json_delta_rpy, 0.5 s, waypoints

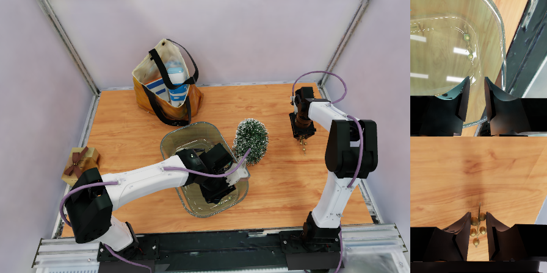R 404 -374 36, 29 -25 -92, -3 -97 25, 26. L 136 4 99, -3 -44 -90, -95 -26 16, 25. Camera -129 38 872, 55 0 -83, -4 -100 -2

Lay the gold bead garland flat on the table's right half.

{"right": {"position": {"x": -10.7, "y": -2.9, "z": -15.3}, "rotation": {"roll": -1.8, "pitch": 4.5, "yaw": 1.4}, "grip": 0.00}, "left": {"position": {"x": -1.4, "y": 1.1, "z": -5.7}, "rotation": {"roll": 0.8, "pitch": -1.2, "yaw": -0.9}, "grip": 0.27}}
